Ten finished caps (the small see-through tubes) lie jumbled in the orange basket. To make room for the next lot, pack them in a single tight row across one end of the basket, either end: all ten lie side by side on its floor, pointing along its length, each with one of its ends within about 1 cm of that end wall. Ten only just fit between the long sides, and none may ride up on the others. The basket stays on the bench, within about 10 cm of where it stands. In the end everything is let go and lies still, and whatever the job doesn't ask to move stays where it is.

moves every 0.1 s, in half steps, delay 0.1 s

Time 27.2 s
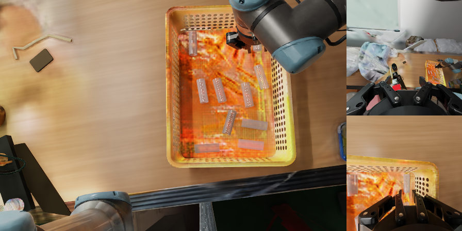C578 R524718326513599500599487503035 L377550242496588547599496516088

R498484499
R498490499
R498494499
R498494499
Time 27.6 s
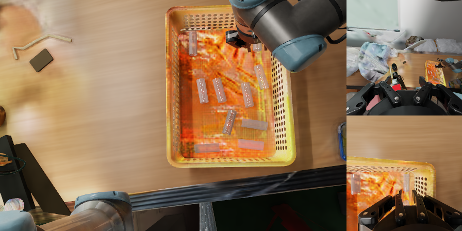C578 R524716326513599500599487503035 L377550242496588547599496516088

R498496499
hold
hold
hold
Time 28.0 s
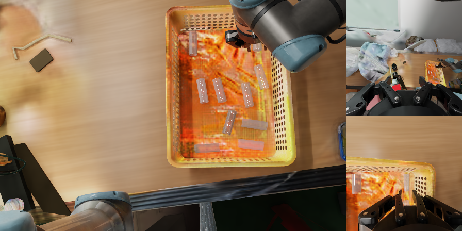C578 R523716326513599500599487503035 L377550242496588547599496516088

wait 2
R501500498500498500500
R500500488499492502500
R498500474498480504500
R498500458496466503500
R497498439495452504500
R497498423494438506500
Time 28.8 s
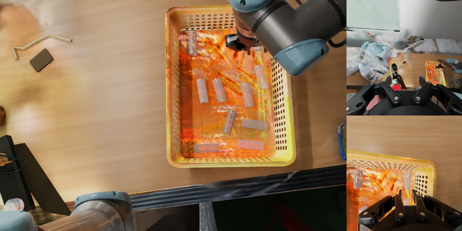C578 R523716324511599500599489510035 L377550242496588547599496516088

R498498408494426506500
R500498395493418508500
R504500386493410508500
R507500379493404508500
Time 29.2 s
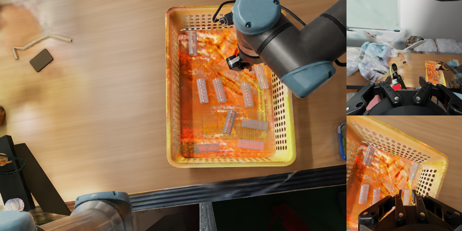C578 R523715313509600501592492538035 L377550242496588547599496516088

R510502373493402508500
R513502373493400508500
R517504374493402508500
R518506380496406507500
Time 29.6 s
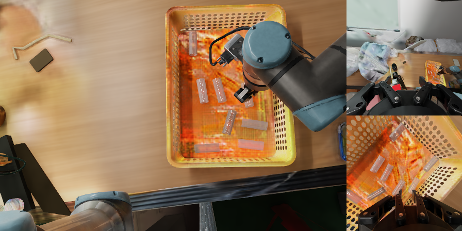C578 R524715299505600501570496572035 L377550242496588547599496516088

R520506388496412507500
R519506399497420505500
R519506412497430505500
R516506429498444504500
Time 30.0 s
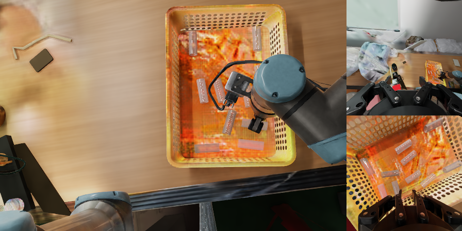C578 R526716285502600500539499592035 L377550242496588547599496516088

R513504448498458504500
R509504466499474502500
R506502481499484502500
R503502490500492500500
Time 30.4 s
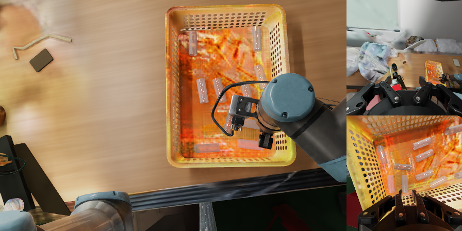C578 R527716278501600500520500598035 L377550242496588547599496516088

R501502494
hold
hold
hold
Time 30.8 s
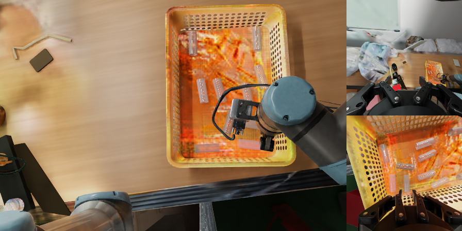C578 R527716277500600500518500598035 L377550242496588547599496516088

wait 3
R500510500500498500500
R501518498
R501528498
R501532498
R500534500
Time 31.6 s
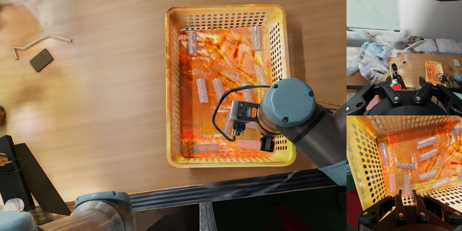C578 R528718277500600500517500599035 L377550242496588547599496516088

R500528500
R500524500
R500522500
R500518500500498500465
